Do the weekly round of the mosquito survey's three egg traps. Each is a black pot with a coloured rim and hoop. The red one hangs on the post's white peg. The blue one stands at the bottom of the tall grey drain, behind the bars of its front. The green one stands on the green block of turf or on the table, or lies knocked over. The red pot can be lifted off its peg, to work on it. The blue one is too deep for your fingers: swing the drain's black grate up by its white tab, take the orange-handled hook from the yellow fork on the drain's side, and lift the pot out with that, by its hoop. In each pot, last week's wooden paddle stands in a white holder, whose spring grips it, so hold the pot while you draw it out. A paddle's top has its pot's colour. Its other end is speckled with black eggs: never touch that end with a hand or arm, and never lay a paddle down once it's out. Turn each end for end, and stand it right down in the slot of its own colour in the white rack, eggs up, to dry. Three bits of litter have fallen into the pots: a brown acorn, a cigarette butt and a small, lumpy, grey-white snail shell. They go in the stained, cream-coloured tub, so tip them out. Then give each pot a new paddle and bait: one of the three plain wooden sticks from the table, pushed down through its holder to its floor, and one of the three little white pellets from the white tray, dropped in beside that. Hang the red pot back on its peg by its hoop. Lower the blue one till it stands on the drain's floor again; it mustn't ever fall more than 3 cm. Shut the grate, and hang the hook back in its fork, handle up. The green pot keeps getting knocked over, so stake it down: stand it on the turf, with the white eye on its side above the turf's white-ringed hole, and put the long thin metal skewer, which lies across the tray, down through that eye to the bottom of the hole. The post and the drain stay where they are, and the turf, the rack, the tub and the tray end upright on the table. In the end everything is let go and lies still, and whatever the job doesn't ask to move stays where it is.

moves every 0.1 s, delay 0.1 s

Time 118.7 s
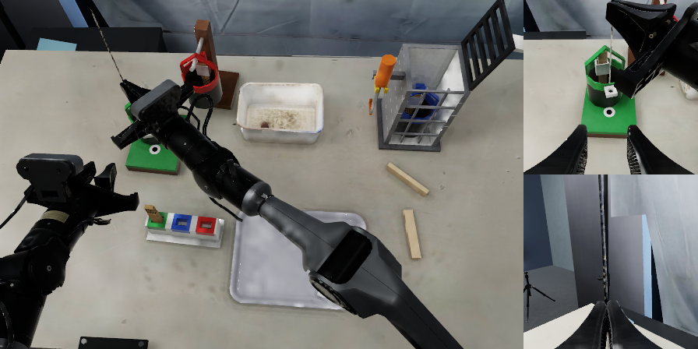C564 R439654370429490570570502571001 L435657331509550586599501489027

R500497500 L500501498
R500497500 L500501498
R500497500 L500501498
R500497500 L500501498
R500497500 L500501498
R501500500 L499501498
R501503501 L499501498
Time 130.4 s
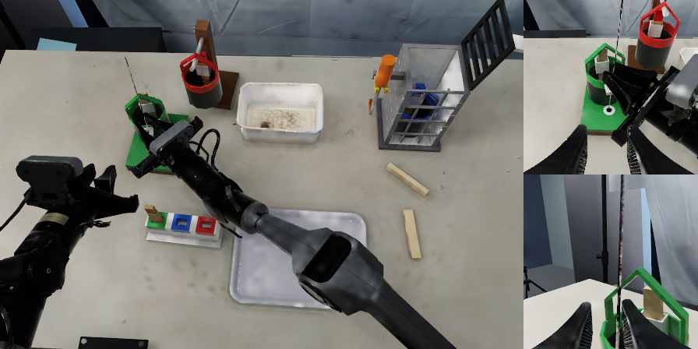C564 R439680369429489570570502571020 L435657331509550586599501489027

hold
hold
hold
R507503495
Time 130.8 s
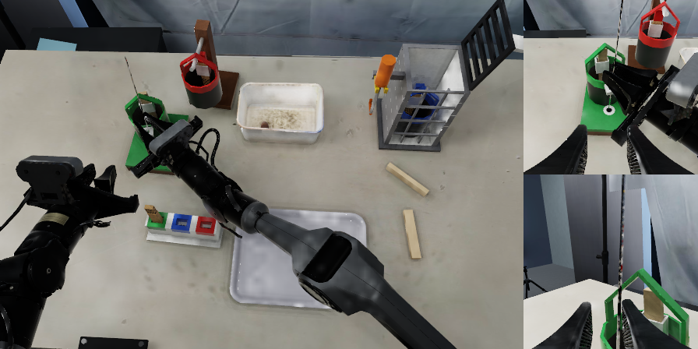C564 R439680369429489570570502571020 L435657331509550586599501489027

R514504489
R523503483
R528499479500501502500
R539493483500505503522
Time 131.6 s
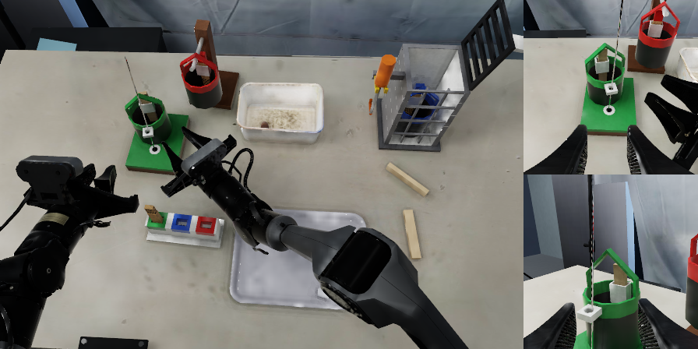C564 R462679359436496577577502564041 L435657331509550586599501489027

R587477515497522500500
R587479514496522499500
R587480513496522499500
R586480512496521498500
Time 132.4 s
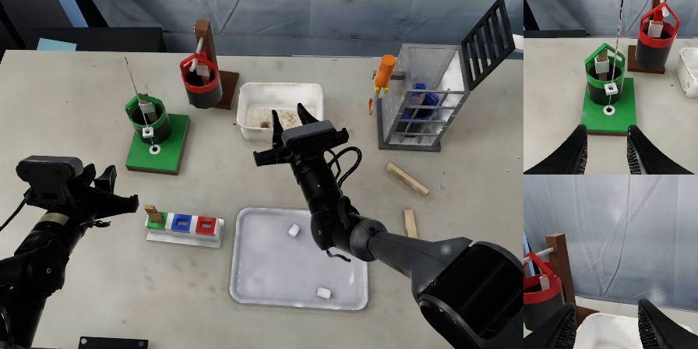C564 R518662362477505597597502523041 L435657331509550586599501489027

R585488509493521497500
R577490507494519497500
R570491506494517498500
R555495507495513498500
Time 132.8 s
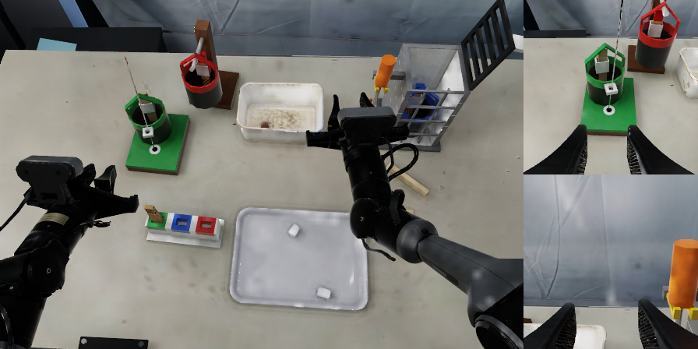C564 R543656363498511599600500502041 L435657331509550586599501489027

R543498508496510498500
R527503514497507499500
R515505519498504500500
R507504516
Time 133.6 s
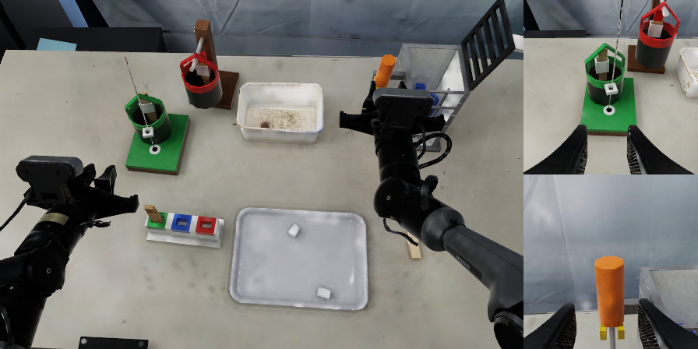C564 R554655367507514599600499494041 L435657331509550586599501489027

R502504505
R502504505
R502504505
R502504504
R502504503
R501502502
R501501502
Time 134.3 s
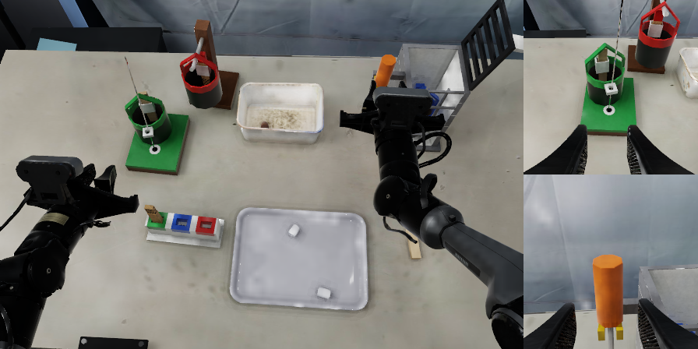C564 R555656368507514599600498493041 L435657331509550586599501489027

R501501502
R501501501
R500502501
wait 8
R501500511500501500500
R502501522500503501500
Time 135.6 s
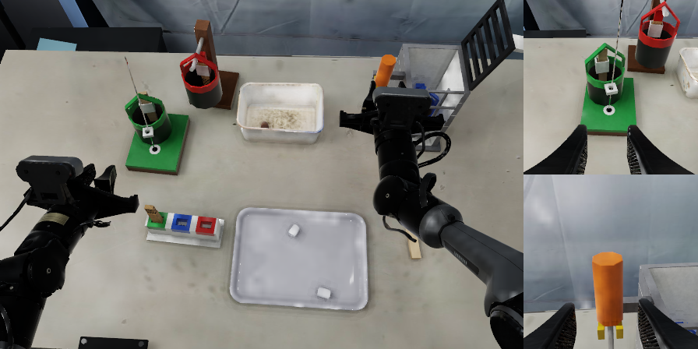C564 R555656369507514599600499493041 L435657331509550586599501489027

R502503525
R503505523
R503506520
R503505519
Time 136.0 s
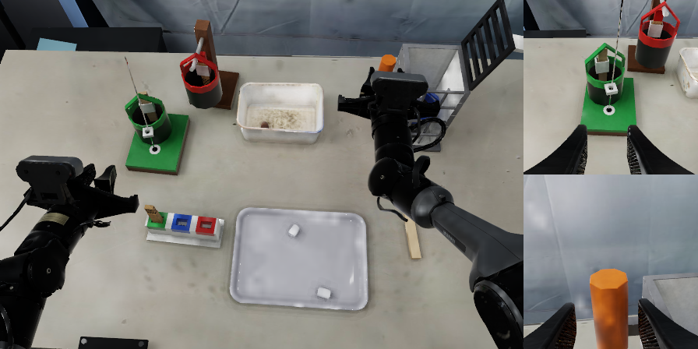C564 R555657377510514599600500490041 L435657331509551586599501489027

R502503512
R501502505
R500502501500500499460
R499501500500500499460
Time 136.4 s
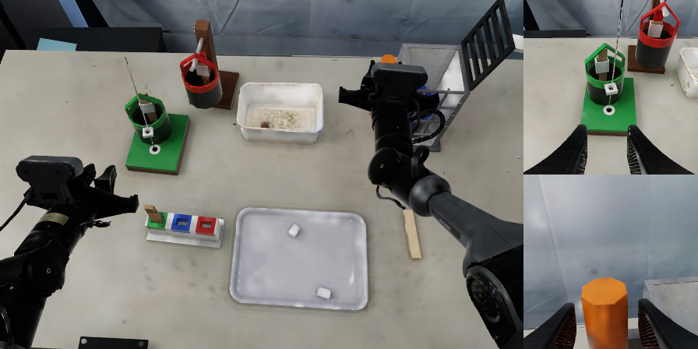C564 R556658380510514598600500490027 L435657331509551586599501489027

R500501500500500499473
R500500500500500499477
R500500500500500499477
R500501500500500499477
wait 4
R500492499
R500484499
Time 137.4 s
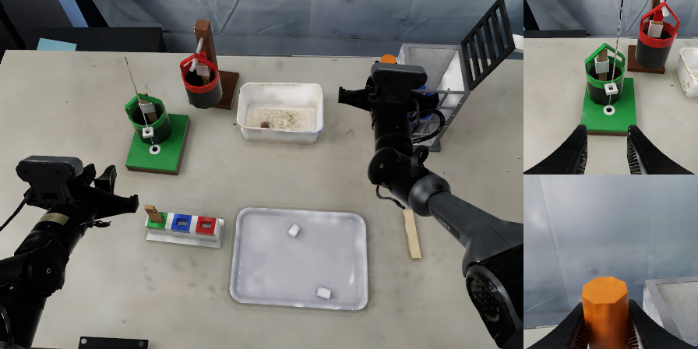C564 R556658380510514599600499490024 L435657331509551586599501489027

R500478499
R500471498
R500475490
R501481482
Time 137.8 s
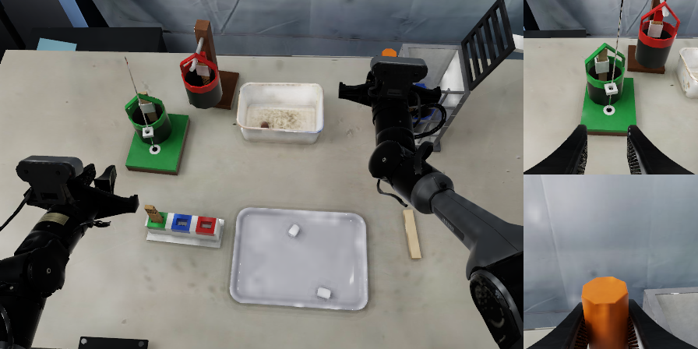C564 R556653380510515598599498490024 L435657331509551586599501489027

R500489476
R499495473
R504492472
R509487471
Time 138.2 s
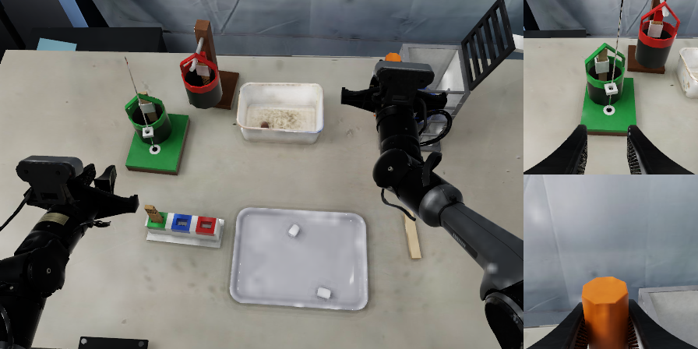C564 R556651373509516598600498491024 L435657331509551586599501489027

R522476463501501502490
R532469456
R535468457500500503490
R533472462
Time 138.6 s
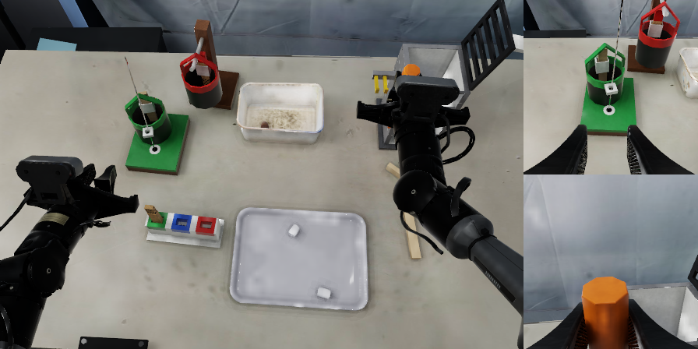C564 R563642361510514599600500490024 L435657331509551586599501489027

R525476477500498502490
R520478488
R516476507
R513471521501497500490
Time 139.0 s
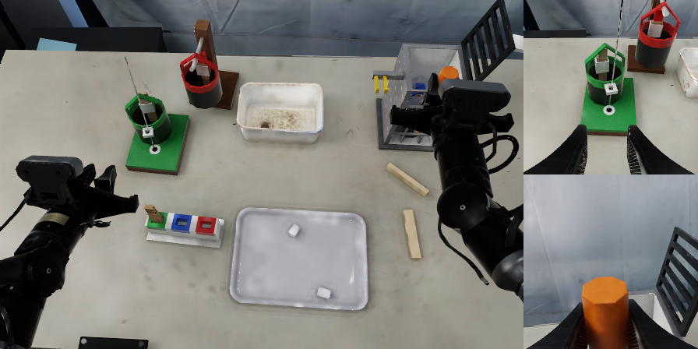C564 R571635356509514599600501491024 L435657331509551586599501489027

R514467537502497499490
R516471548
R516480546499498499490
R515486539499499499490
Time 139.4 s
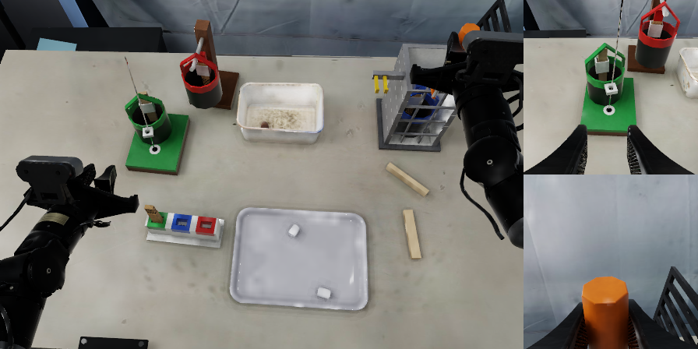C564 R577625371507512599600500493024 L435657331509551586599501489027

R510494524
R506499513
R502504505
R500505502
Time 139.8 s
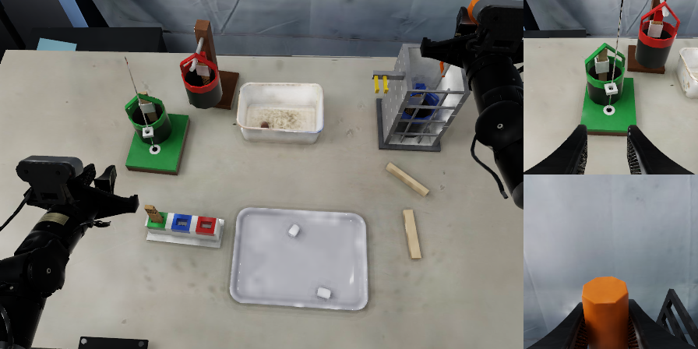C564 R580625377507513599600498493024 L435657331509551586599501489027

R500507500
R501509499
R502507499
R502503499
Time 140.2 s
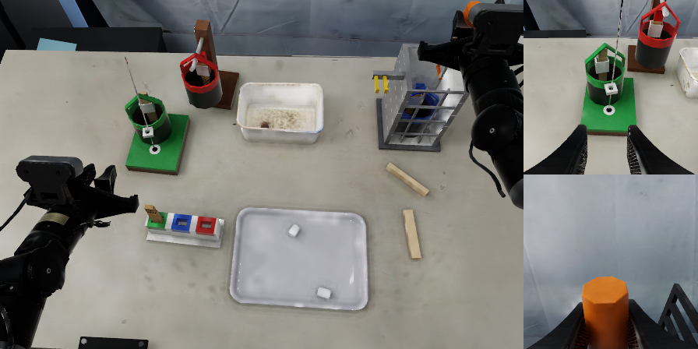C564 R580628378506514599600499494024 L435657331509551586599501489027

R503499499
R503498499
R503498499
R503498499
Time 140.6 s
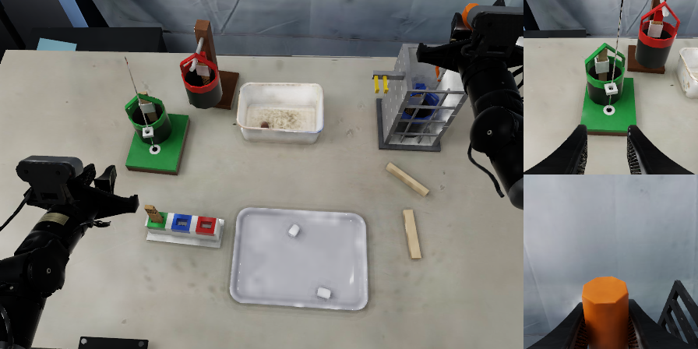C564 R580628378506514599600499494024 L435657331509551586599501489027

R503498499
R503498499
R503498499
R502498499
R502499499
R502499499
R502499499
R502504498
R501509498
R501512499500501500490
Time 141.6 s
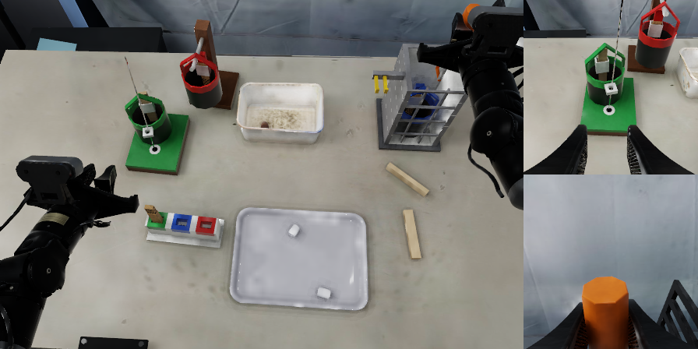C564 R580629377506514599600499494024 L435657331509551586599501489027

R501513499
R500517499
R499520499
R499523500
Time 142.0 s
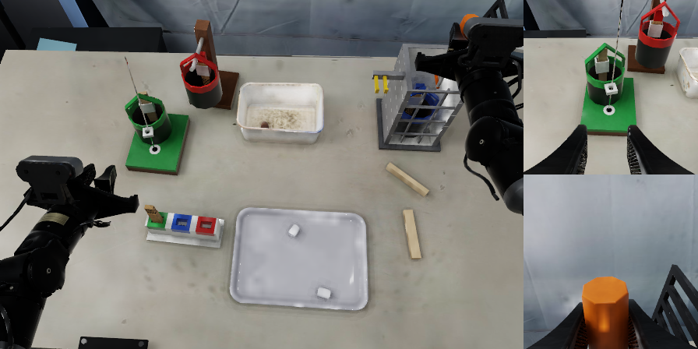C564 R581635377507514599600498493024 L435657331509551586599501489027

R498524500
R497524499
R497524499
R497523499
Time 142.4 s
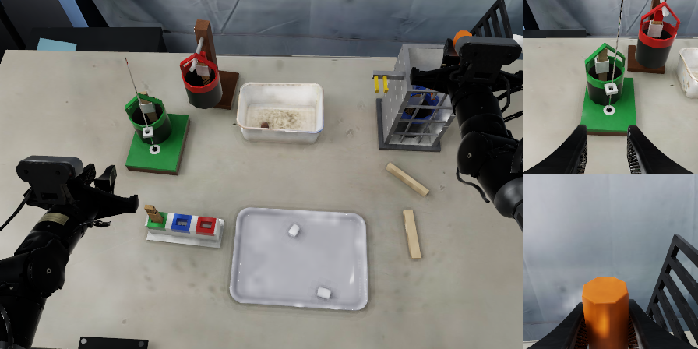C564 R582644377508515599600498492024 L435657331509551586599501489027

R497523499
R497522500
R497522500
R496514504
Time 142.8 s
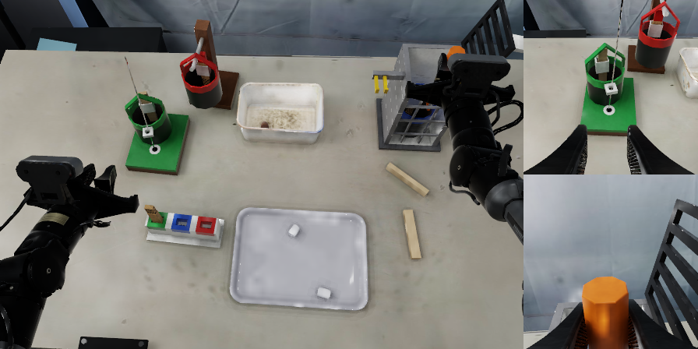C564 R582652378508515599600498492024 L435657331509551586599501489027

R496506507
R497500510
R497495512
R497492513
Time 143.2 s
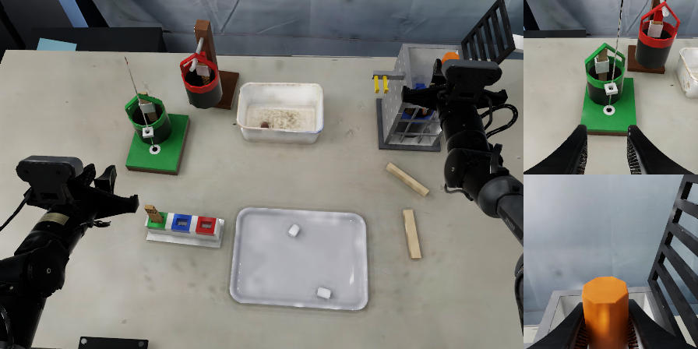C564 R582656380508516598600498492024 L435657331509551586599501489027

R496493514
R497492512
R497493510
R498489506
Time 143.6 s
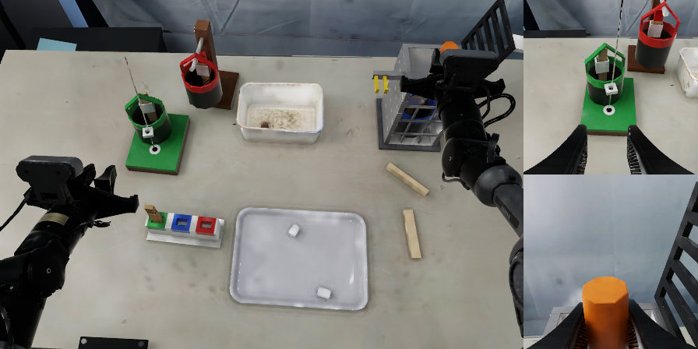C564 R581654384507514599600498493024 L435657331509551586599501489027

R499486503
R499483501
R500480500
R500476499
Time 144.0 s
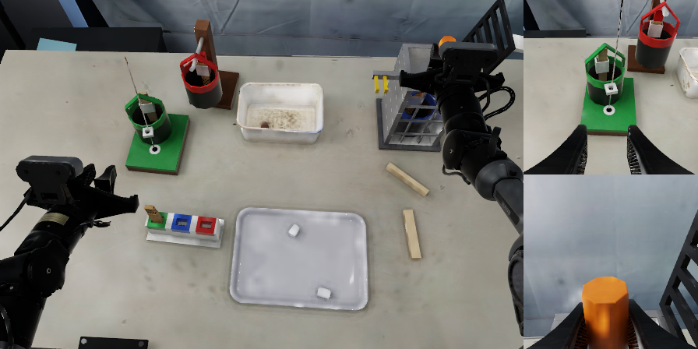C564 R581653386507516598600498494024 L435657331509551586599501489027

R501474498
R501476498
R501477498
R501478498
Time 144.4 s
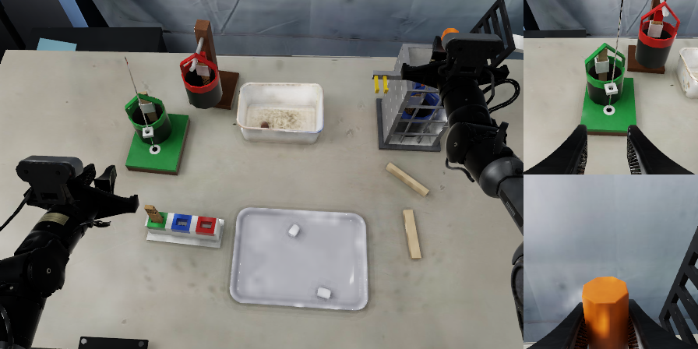C564 R581649386506516598600498494024 L435657331509551586599501489027

R501476497
R502473497503501501490
R502470497504501501490
R502473498504501501490
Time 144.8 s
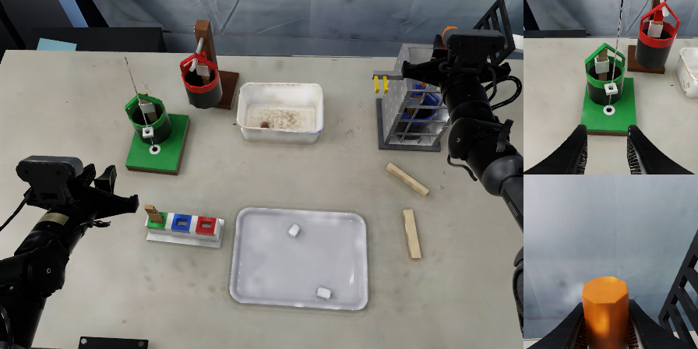C564 R581647386507518598600498494024 L435657331509551586599501489027

R502476498504501501490
R501484498504501501490
R501489498504501501490
R501489498505501501490
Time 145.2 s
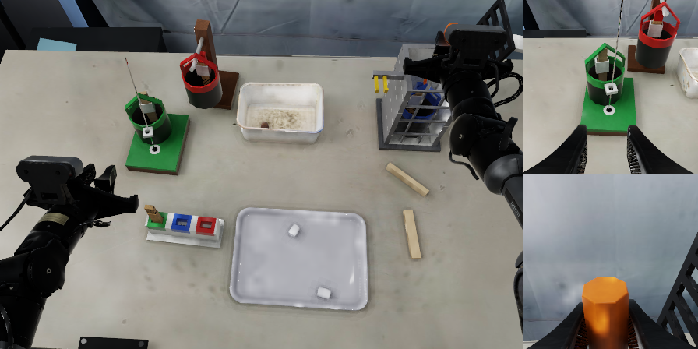C564 R581646386507518598600498494024 L435657331509551586599501489027

R501488498505501501490
R501488498504501501490
R500488498504501501490
R500488498504500501490
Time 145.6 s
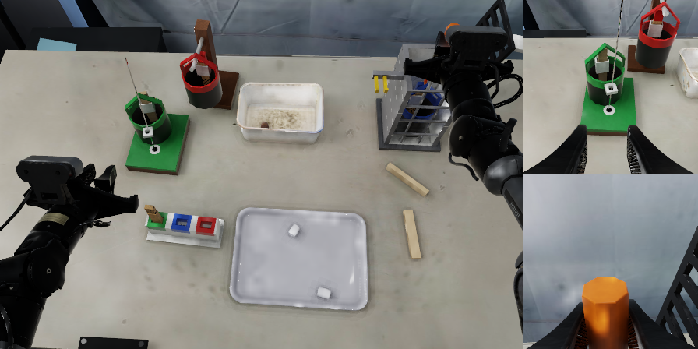C564 R581646386507518598600498493024 L435657331509551586599501489027

R500488498504500501490
R500487499504501501490
R501487499504501501490
R501487499504501501490
R500487499504501501490
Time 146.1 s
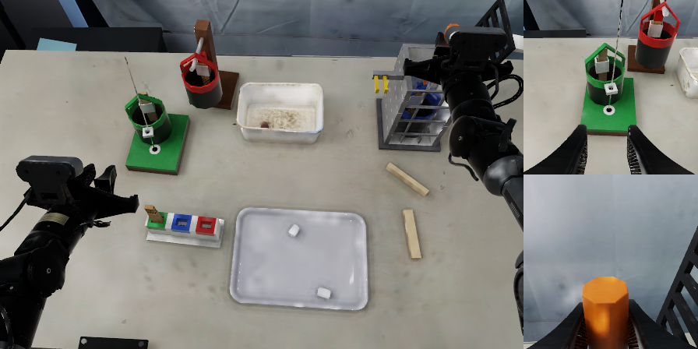C564 R581646386507518598600498493024 L435657331509551586599501489027

R501487499504501501490
R500487499504501501490
R500487499504500501490
R501481499504500501490
R502474499504499501490
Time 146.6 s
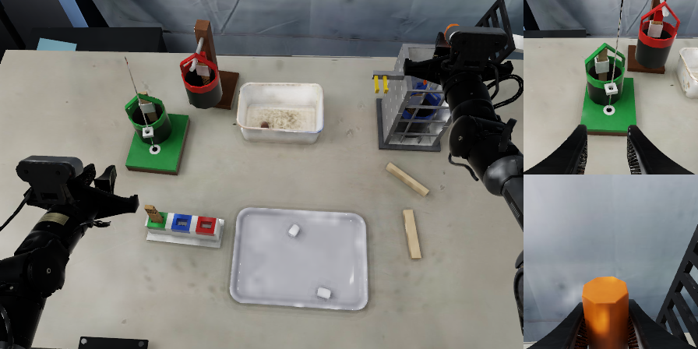C564 R581646386507518598600498493024 L435657331509551586599501489027

R503463498504498501490
R502452498504498501490
R501444497505497501490
R500441496505497500490
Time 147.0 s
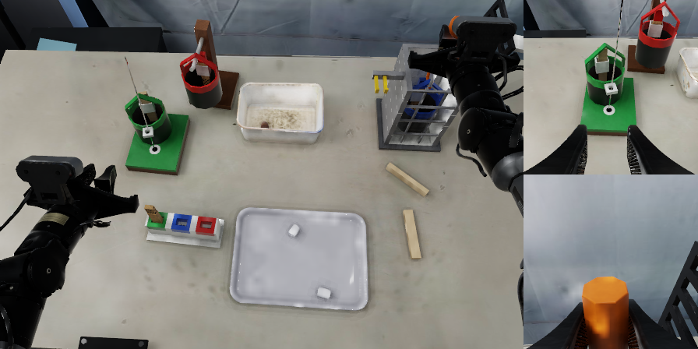C564 R581639386505518598600499496024 L435657331509551586599501489027

R500444495505498501490
R500447495504499501490
R500454495504499501490
R500459495504499500490
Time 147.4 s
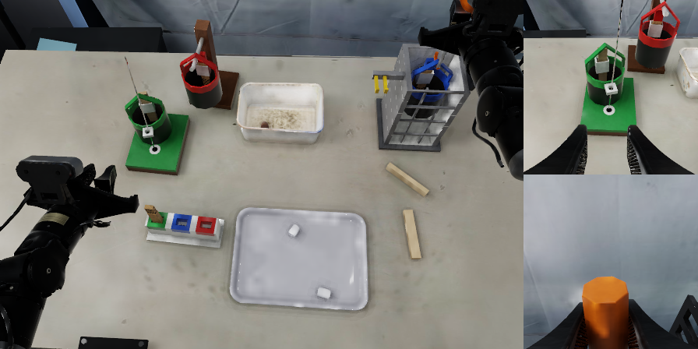C564 R581628387502517598600499498024 L435657330509551586599501489027

R500462494504500500490
R501462494504500500490
R501455494504501501490
R501448493504501501490
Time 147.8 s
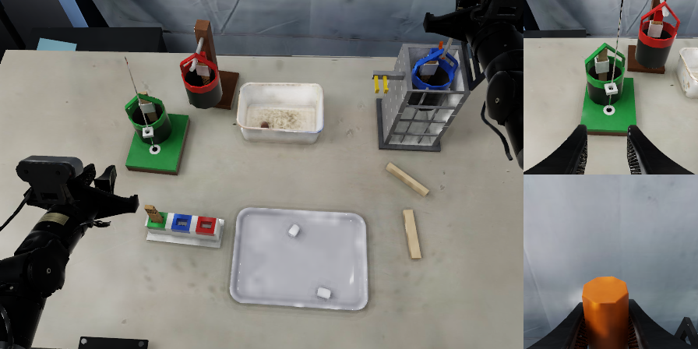C564 R581622387502518598600498499024 L435657330509551586599501489027

R501444493504501501490
R501444493504500500490
R500447494503500501490
R500452495
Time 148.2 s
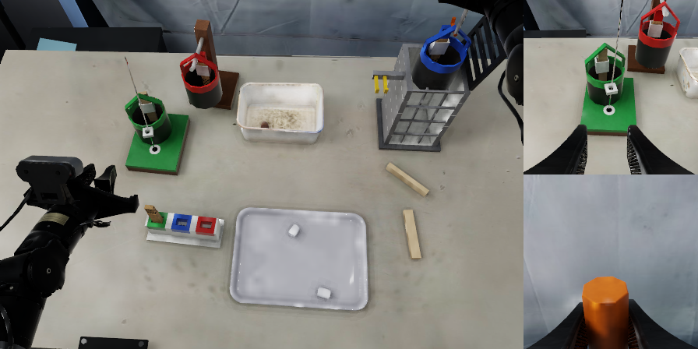C564 R581605386503515599600498498024 L435657330509551586599501489027

R496460493
R492466491502499501490
R477475483502497501490
R463481476502495501490
